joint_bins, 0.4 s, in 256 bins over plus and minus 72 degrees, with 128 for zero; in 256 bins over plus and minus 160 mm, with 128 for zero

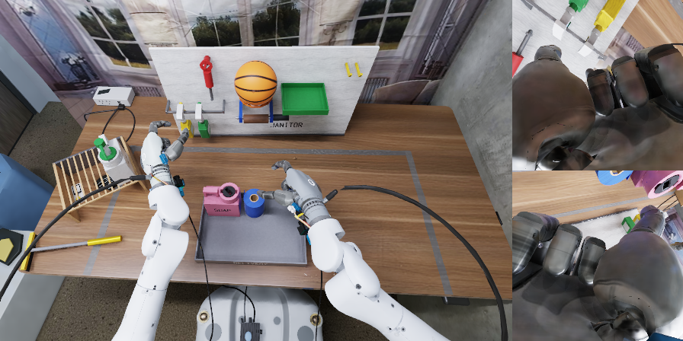R joints -50 -38 -38 -135 -15 -54 -1, 532 -24 166, 30 61 -74, -89 45 0, 78, tips -67 -115 236, -64 -207 237, -27 -138 139, -6 -140 136, 14 -147 129. L joints 53 10 12 -111 22 39 20, 676 246 220, 82 -35 -45, 39 92 -1, 46, tips -64 128 239, -64 185 239, -27 136 142, -7 138 139, 12 145 130. Camera 152 3 853, 52 1 -85, 2 -100 -1

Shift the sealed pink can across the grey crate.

143 148 98 136 114 103 124 219 128 128 128 128 127 128 128 128 128 128 128 128 128 128 128 131 136 125 119 125 131 116 134 128 128 128 128 128 128 128 128 128 128 128 128 128 128 128
